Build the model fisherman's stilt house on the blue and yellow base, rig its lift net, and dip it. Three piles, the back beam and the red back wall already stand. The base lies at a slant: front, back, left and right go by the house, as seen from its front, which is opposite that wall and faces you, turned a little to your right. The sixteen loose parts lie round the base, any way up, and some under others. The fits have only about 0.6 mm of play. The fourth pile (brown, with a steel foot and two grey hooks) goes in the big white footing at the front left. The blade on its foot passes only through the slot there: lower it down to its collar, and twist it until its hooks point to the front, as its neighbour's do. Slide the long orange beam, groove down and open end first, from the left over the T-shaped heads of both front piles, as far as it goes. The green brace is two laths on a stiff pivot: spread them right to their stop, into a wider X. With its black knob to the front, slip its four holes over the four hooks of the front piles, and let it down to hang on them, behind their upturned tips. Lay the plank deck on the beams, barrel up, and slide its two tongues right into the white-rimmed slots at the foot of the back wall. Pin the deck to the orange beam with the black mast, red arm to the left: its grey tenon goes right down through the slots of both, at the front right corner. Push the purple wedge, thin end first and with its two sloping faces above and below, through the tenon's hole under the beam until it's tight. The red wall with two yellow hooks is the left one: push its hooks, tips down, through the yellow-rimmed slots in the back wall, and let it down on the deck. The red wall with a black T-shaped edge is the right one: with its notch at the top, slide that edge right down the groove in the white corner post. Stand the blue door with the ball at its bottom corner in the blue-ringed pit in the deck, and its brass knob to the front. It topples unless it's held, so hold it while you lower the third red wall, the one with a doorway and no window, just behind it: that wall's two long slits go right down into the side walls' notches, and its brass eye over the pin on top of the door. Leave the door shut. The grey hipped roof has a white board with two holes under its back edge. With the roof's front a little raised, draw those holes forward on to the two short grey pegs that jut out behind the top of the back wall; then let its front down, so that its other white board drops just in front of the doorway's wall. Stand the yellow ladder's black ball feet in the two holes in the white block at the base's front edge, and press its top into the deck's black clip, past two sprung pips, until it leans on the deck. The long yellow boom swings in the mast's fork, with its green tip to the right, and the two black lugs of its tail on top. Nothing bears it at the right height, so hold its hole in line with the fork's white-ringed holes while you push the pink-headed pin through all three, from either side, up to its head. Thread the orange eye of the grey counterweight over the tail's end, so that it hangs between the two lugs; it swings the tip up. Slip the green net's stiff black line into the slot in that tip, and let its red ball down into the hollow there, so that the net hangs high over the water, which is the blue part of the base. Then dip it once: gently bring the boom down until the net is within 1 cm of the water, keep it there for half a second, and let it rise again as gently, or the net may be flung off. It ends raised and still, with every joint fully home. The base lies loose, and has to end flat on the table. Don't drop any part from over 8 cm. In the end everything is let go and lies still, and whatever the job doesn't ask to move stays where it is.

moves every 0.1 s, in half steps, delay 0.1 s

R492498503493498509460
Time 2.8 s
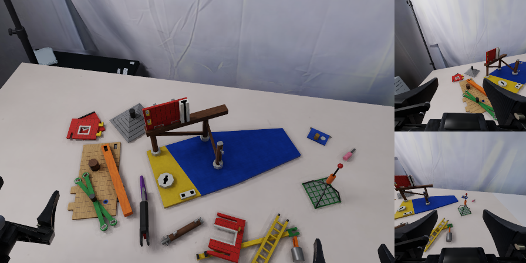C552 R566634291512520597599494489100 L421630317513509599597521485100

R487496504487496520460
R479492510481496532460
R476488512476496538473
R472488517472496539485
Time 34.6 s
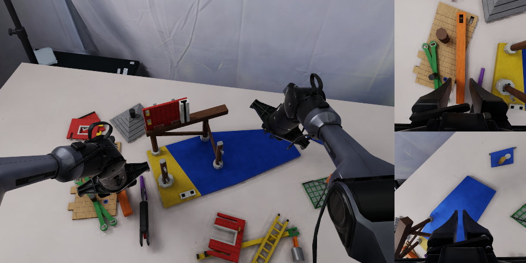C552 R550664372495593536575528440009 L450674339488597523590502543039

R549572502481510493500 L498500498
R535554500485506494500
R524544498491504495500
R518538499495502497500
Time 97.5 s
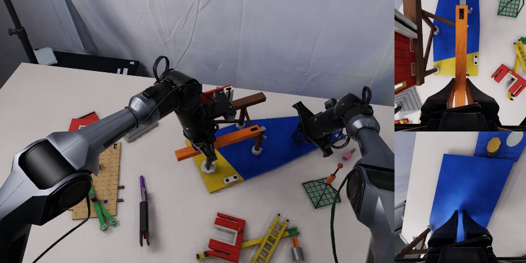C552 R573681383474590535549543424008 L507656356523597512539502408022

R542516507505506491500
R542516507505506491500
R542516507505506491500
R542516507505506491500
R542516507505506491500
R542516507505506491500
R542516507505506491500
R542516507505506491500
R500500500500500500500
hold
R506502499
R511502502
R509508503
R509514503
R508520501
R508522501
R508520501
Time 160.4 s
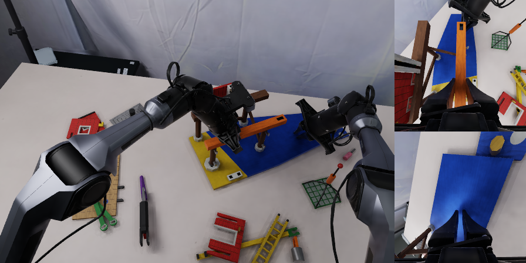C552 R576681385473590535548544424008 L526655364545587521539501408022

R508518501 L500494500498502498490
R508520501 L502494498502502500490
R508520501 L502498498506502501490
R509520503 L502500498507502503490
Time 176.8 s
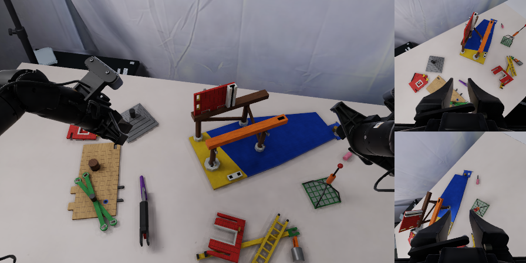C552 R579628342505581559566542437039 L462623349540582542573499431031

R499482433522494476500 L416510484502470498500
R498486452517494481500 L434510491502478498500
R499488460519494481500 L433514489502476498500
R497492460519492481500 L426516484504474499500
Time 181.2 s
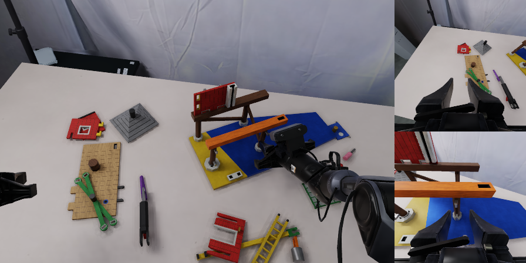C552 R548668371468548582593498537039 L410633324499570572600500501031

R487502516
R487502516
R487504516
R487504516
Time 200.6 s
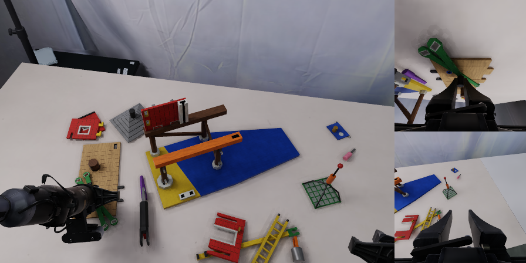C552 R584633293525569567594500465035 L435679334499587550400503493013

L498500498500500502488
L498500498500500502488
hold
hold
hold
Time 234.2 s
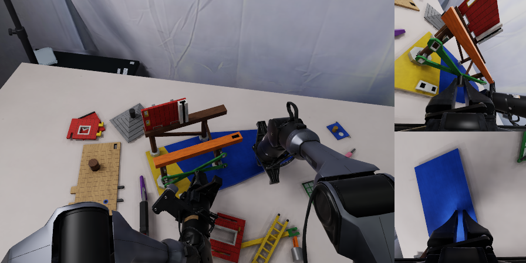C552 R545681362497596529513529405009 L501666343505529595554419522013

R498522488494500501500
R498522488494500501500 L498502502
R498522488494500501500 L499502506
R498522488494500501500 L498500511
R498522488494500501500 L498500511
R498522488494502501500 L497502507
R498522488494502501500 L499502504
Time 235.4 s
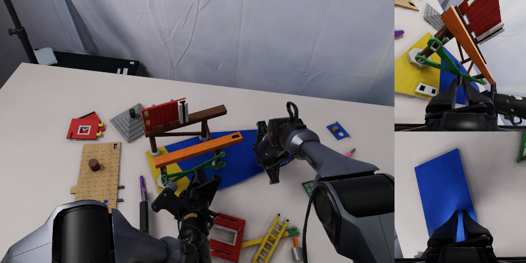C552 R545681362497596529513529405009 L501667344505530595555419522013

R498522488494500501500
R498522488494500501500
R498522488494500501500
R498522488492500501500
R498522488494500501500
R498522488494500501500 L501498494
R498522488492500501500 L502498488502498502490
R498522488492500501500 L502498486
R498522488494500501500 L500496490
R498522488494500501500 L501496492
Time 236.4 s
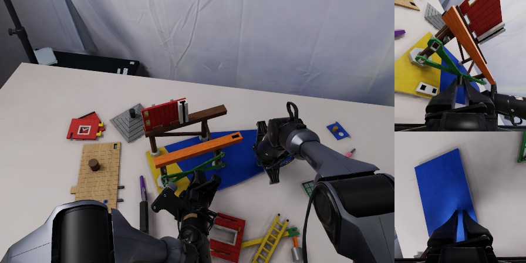C552 R545681362497596529514529405009 L501667344505530595554419523013

R498522488494500501500 L501496496
R498522488492500501500 L500496498502500500490
R498522488492502501500 L502496498
R496522488494500501500
R498522488494500501500 L501498504
R498522488492502501500 L497498509
R498522488492502501500 L497498509
R498522488494502501500 L499498504
R498522488494502501500
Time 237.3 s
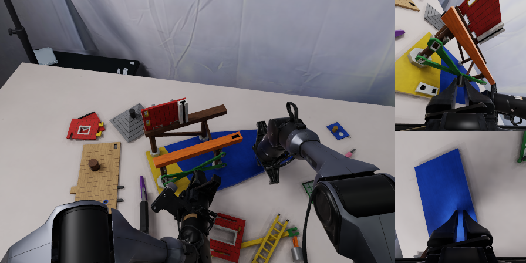C552 R545681362497596529514529405009 L501667344505530595555419522013

R498522488492502501500
R500522488492502501500
R500522488494502501500
R498522488494502501500
R498522488492502501500
R498522488492502501500
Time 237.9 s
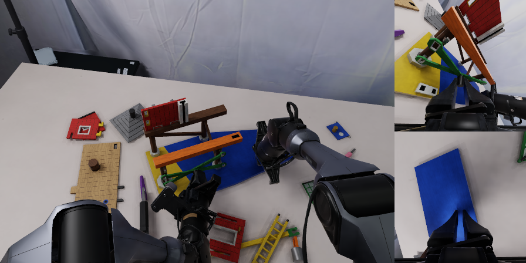C552 R545681362497596529514529405009 L501667344505530595554419522013

R500522488494502501500
R498522488494502501500
R498522488492502501500
R500522488492502501500
R500522488494502501500 L503500495
R498522488494502501500 L504500489
R498522488492502501500 L506500485
R500522488492502501500 L502500488
R500522488494502501500 L502502489
R498522488494502501500 L501502494
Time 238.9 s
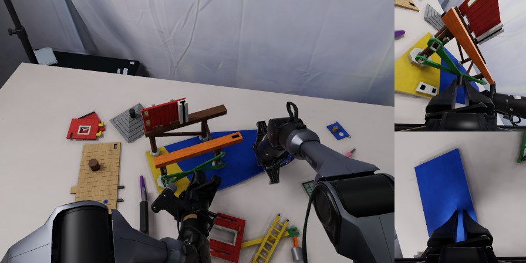C552 R545681362497596529514529405009 L501667344505529595554419522013

R498522488492502501500 L500502498
R498522488492502501500
R500522488494502501500 L502502498
R500522488494502501500 L502502498
R498522488492502501500 L502502498
R498522488492502501500 L501502496
R498522488494502501500 L501502496
R500522488494502501500
R500522488492502501500
R500522488492502501500
R498522488494502501500
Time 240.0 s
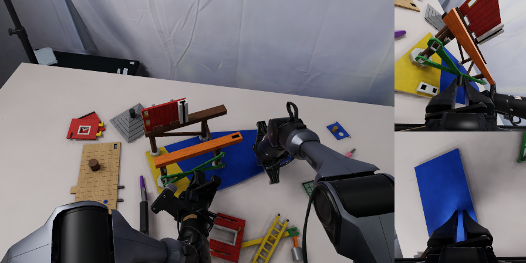C552 R545681362497596529514529405009 L500667344505530595554419522013

R498522488494502501500
R498522488492502501500
R500522488492502501500
R500522488494502501500
R498522488494502501500
R498522488492502501500 L503498504
R498522488492502501500 L503498508
R500522488494502501500 L501498508
R498522488494502501500 L499500506
R500522488492502501500 L499502504
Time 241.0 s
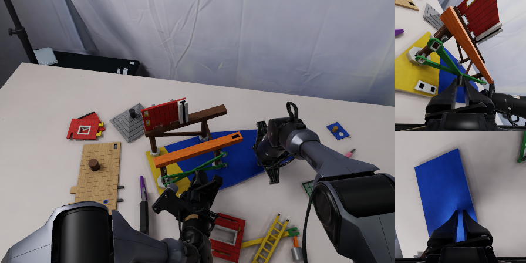C552 R545681362497596529514529405009 L501666344505529595554419522013

R500522488492502501500
R500522488494502501500
R498522488494502501500
R498522488492502501500
R498522488492502501500
R498522488494502501500
R498522488494502501500
R500522488492502501500
R500522488492502501500
R500522488494502501500
R498522488494502501500
R498522488492502501500 L498504500
R498522488492502501500 L494508501
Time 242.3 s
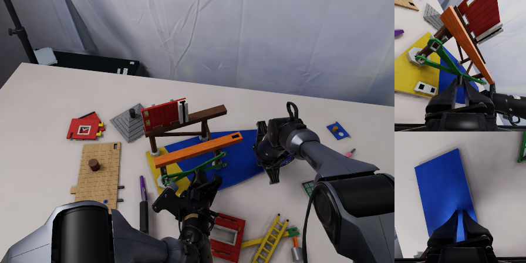C552 R545681362497596529514529405009 L501666344505529595554419522013

R500522488494502501500 L494508501
R498522488494502501500 L496508499
R500522488492502501500 L494506499
R500522488492502501500 L494506499
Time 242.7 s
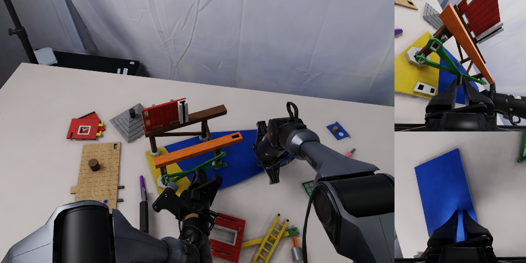C552 R545681362497596529514529405009 L501667344506529595554419522013

R500522488494502501500 L496506499
R498522488494502501500 L494506499
R498522488492502501500 L494504499
R498522488492502501500 L496502499
R498522488494502501500
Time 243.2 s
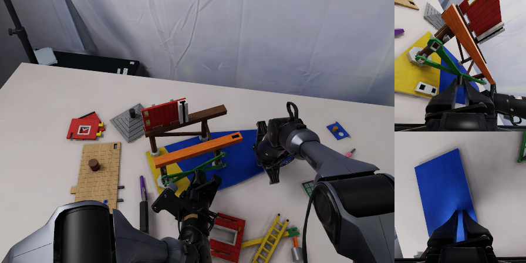C552 R545681362497596529514529405009 L501667344505529595554419522013

R498522488494502501500
R500522488492502501500
R500522488492502501500
R500522488494502501500
R498522488494502501500 L501498496498502500490
R498522488492502501500 L503496493
R500522488492502501500 L505496493
R500522488494502501500 L505492495
R498522488494502501500 L504492497
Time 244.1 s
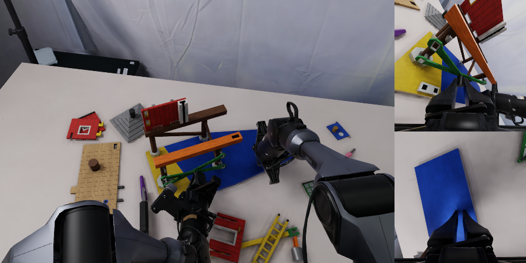C552 R545681362497596529514529405009 L501668344506530595555419522013

R498524488492502501500 L504492497
R498522488492502501500 L504492497
R500522488494502501500 L504492497
R500522488494502501500 L502494498
R500522488492502501500 L502494498
R498522488492502501500
R498522488494502501500
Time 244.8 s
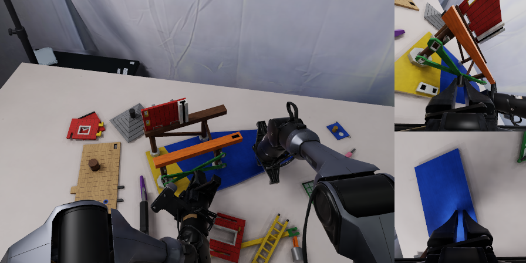C552 R545681362497596529514529405009 L501667344506530595555419522013

R498522488494502501500
R498522488492502501500
R500522488492502501500
R500522488494500501500 L499500504
R498522488494502501500 L496500511
R498522488492502501500 L494500511
R498522488492502501500 L496498511
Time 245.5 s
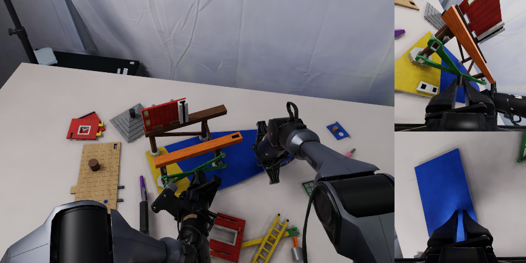C552 R545681362497596529514529405009 L501667344506531595555419523013

R498522488494502501500 L496498513
R498522488494502501500 L496498513
R500522488492502501500 L498498511
R500522488492502501500 L497498509
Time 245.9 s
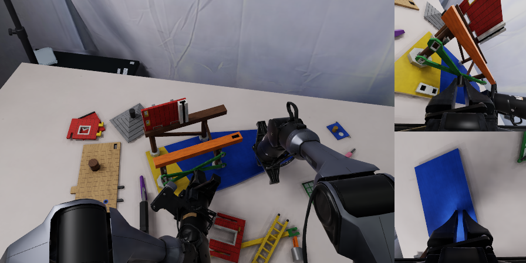C552 R545681362497596529514529405009 L501667344506531595555420523013

R500522488494502501500 L497498509
R498522488494502501500 L497498509
R498522488492502501500 L497498507
R498522488492502501500 L497498505
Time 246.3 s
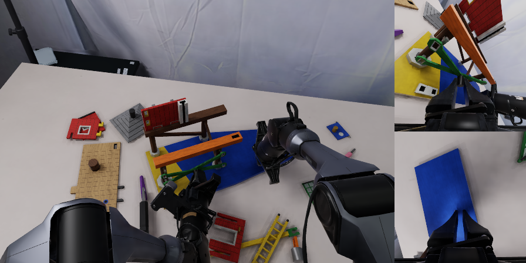C552 R545681362497596529514529405009 L501667345506531595555420522013

R500522488494502501500 L497498505
R500522488494502501500 L499498504
R498522488492502501500 L499498504
R498522488492502501500 L499498504
R498522488492502501500 L499498504
R498522488494502501500 L499498504
R500522488494502501500
R500522488492502501500
R500522488492502501500
R498522488492502501500
R498522488492502501500 L498498502
R498522488494502501500 L496498503
R498522488494502501500 L496496503
R498522488492502501500 L496496503502498500490
R500522488492502501500 L496496501
R500522488492502501500 L496496501
R498522488492502501500 L496496501
R498522488492502501500 L496496501
R498522488492502501500 L496496501
R498522488492502501500 L496496501
R498522488492502501500 L496496501
R498522488492502501500 L498498500
R498522488492502501500
R498522488492502501500 L498496500
R500522488492502501500
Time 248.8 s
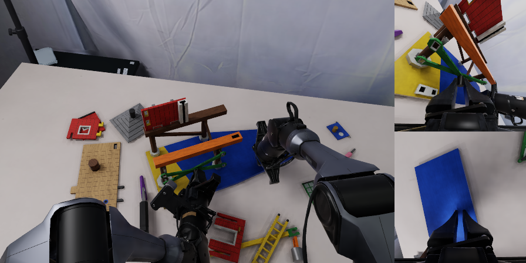C552 R545681363497596529514529405009 L501667345507531595555420522013

R500522488492502501500
R498522488492502501500
R498522488492500501500 L502500498
R498522488492500501500 L501500496
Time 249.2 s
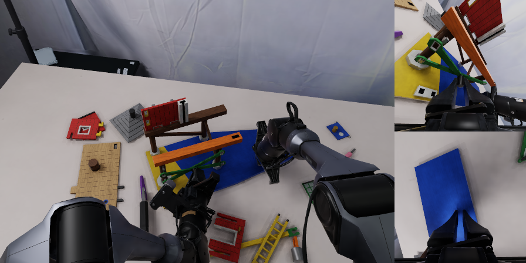C552 R545681363497596529514529405009 L500667346506530595554419522013

R498522486492500501500 L505500491
R498522486492500501500 L508500487
R498522488492500501500 L507500491497498505490
R498522486492500499500 L503502495495498509490
R498522486492500499500 L505502495494500513490
R498522488492502501500 L503502495494500515490
R500522488492502501500 L505502495495502517490
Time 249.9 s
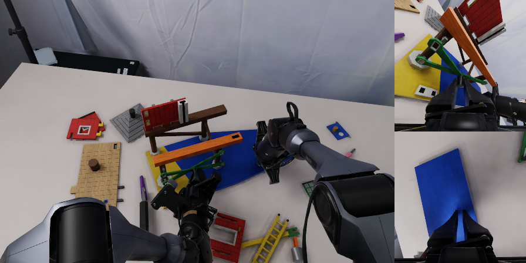C552 R545681363497596529514529405009 L500667345503532595557421525013

R500522488492502501500 L506504497493502517490
R498522488492502501500 L506504497493502517490
R498522488492502501500 L506504497493502517490
R498524486492502501500 L506504497494502513490
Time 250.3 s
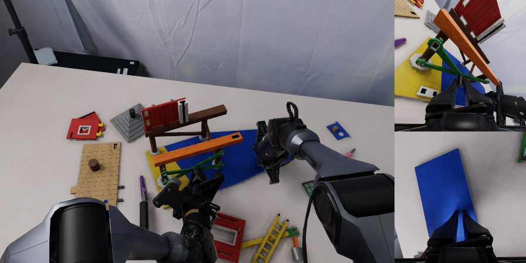C552 R545681363497596529514529405009 L500667345500534594563427527013

R498522488492502501500 L506504497495504507490
R498522488492502501500 L506502497
R498522488492502501500 L507502495
R498522488492502501500 L507504495
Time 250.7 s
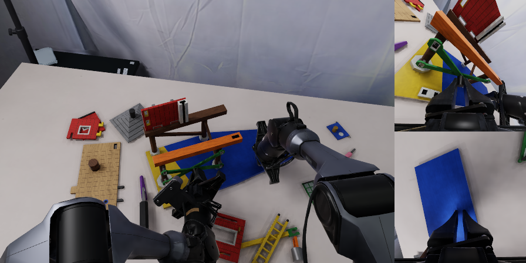C552 R545681363497596529514529405009 L500667345499535593565430528013

R498522488492502501500 L506502497
R498522488492502501500 L506502497
R500522488492502501500 L505502495
R500522488492502501500 L505502495
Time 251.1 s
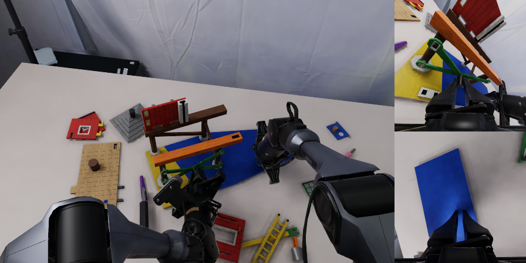C552 R545681363497596529514529405009 L500667346499536593565430528013

R498522486492502501500 L505502495
R498522486492502501500 L503502495
R498522488492502501500 L503502495
R498522488492502501500 L504502497
R498522488492502501500 L502502498
R498522488492502501500
R498522488492502501500 L500502502
R498522488492502501500 L501502506
R498522488492502501500 L499502506
R498522488492502501500 L499500508
R500522488492502501500 L500500510
R500522488492502501500 L498502512
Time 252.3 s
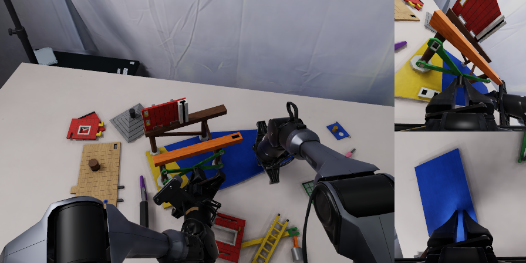C552 R545681363497596529514529405009 L500667346499537593566430528013

R498522488492502501500 L500500510
R498522486492502501500 L499500508
R498522486492502501500 L501500504
R498522488492502501500 L501500504
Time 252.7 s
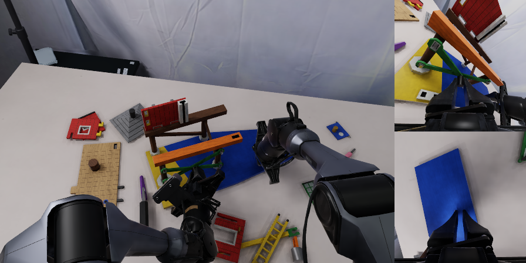C552 R545681363497596529514529405009 L500667346499537593566430528013

R498522488492502501500 L501500504
R498522488492502501500 L501500504
R498522488492502501500 L501500504
R498522488492502501500
R498522488492502501500
R498522488492502501500
R500522488492502501500
R498522488492502501500
R498522488492502501500
R498522486492502501500 L503502495502502500490
R498522488492502501500 L507504493504502499490
R498522488492502501500 L505506493
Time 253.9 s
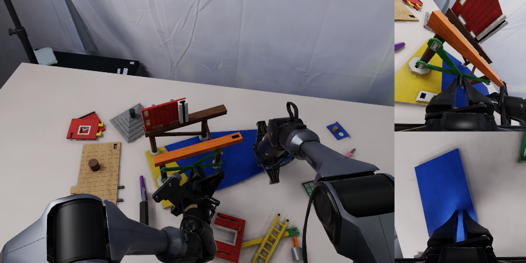C552 R545681363497596529514529405009 L500667347500537593566430528013

R500522488492502501500 L503508493
R500522488492502501500 L503512495
R498522488492502501500 L503516495
R498522486492502501500 L503516493
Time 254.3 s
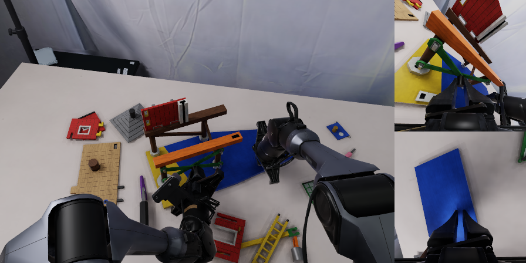C552 R545681363497596529514529405009 L500667347500536593565429527013

R498522488492502501500 L505514493
R498522488492502501500 L505514493
R498522488492502501500 L505514493
R498522488492502501500 L505514493
R498522488492502501500 L505514493
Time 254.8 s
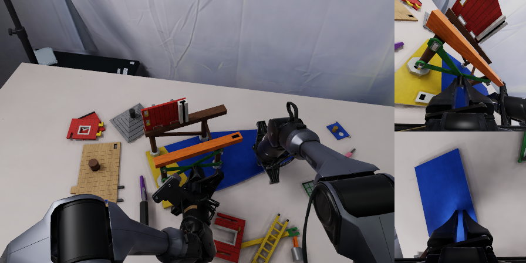C552 R545681363497596529514529405009 L499667347500535594566429526013

R498522488492502501500 L505510493
R498522488492502501500 L503506493
R498522488492502501500 L503504493
R498522488492502501500 L503504495
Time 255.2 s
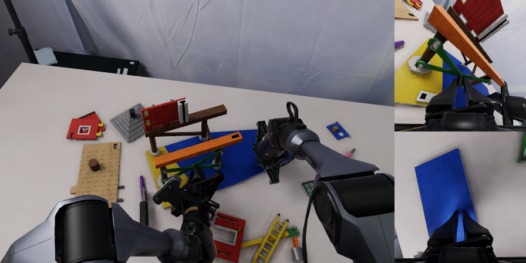C552 R545681363497596529514529405009 L500668347500534594566429526013

R498522488492502501500 L503504495
R498522488492502501500 L503502495
R500522488492502501500 L503502495
R500522488492502501500 L503502495
R498522488492502501500 L503502495
R498522486492502501500 L502502498
R498522486492502501500 L502502498
R498522488492502501500 L502502498
R498522488492502501500 L502502498
R498522488492502501500 L502502498
R498522488492502501500
R500522488492502501500
R500522488492502501500 L500502498500500500514
R498522488492502501500 L498500500500500500513
R498522486492502501500 L494498503500498500510
R498522488492502501500 L479492518502492502500
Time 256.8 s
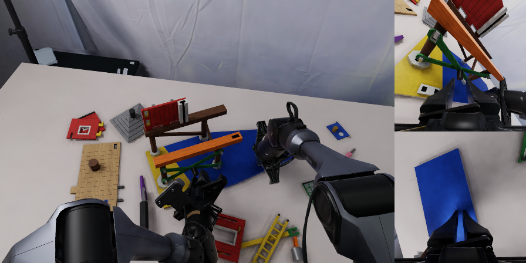C552 R545681363497596529514529405009 L502670345503536593566429525024

R498522488492502501500 L474484512504490501500
R498522488492502501500 L472482505504490501500
R498522488492502501500 L473480498504490501500
R498522488492502501500 L473478498506490501500
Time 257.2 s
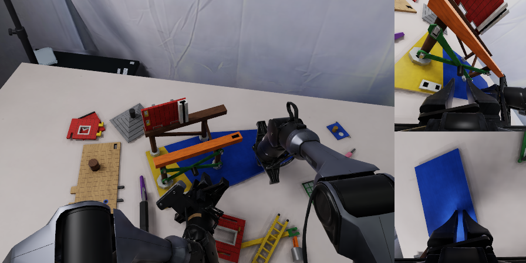C552 R545681363497596529514529405009 L503670343504537593567430525024

R498524486492502501500 L472476501506490501500
R498522488492502501500 L468474503506488501500
R500522488492502501500 L468474505508488501500
R500522488492502501500 L468474505508488501500
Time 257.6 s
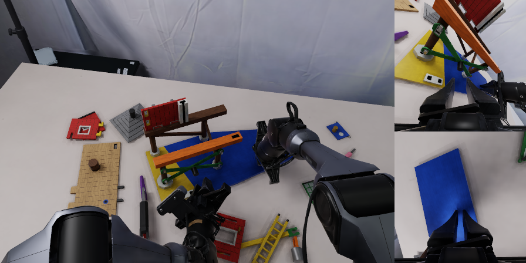C552 R545681363497596529514529405009 L504669339505538592567430525024

R498522488492502501500 L467476511508488501500
R498522488492502501500 L468478515506488501500
R498522486492502501500 L467480522506488501500
R498522488492502501500 L467480522508488501500
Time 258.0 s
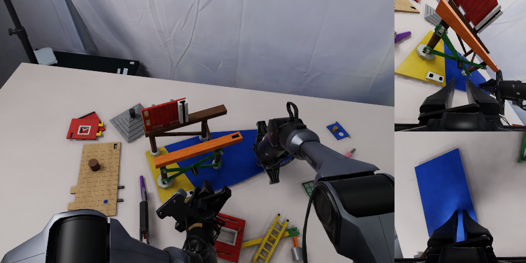C552 R545681363497596529514529405009 L504669337505538592567430525024

R498522488492502501500 L469480521508488501500
R498522488492502501500 L469480521508488501500
R498522488492502501500 L475484518506490501500
R498522488492502501500 L480490515504492499500
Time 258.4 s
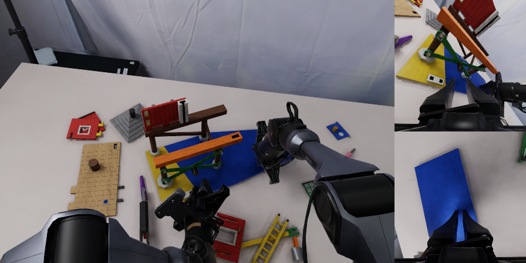C552 R545681363497596529514529405009 L502668338503536593567430525024

R498522488492502501500 L488496510
R498522488492502501500 L495498505
R498522488492502501500
R498522488492502501500
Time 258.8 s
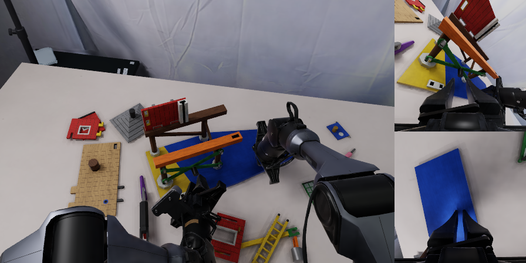C552 R545681363497596529514529405009 L500666340500534594566430526024

R500522488492502501500
R498522488492502501500
R498522486492502501500 L507480493503508504483
R498522486492502501500 L513458484505514507483
R498522488492502501500 L517434495512524514492
R500522488492502501500 L522418511518532521500
